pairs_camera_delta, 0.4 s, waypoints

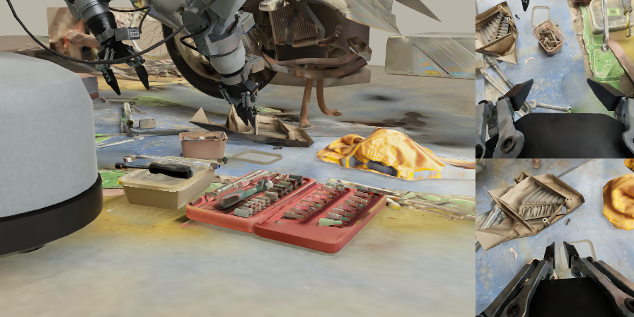R 27 -83 1216, 27 71 65, 78 24 -58, 19. L -240 -154 1229, 44 90 -1, -49 23 -84, 100. Camera 313, 0 -97 -26

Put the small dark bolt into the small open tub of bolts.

R: position x=+42 y=+6 z=+12 rotation rx=+1.1 ry=+9.8 rz=+4.7 grip=+1 | L: position x=+0 y=+0 z=+0 grip=+1
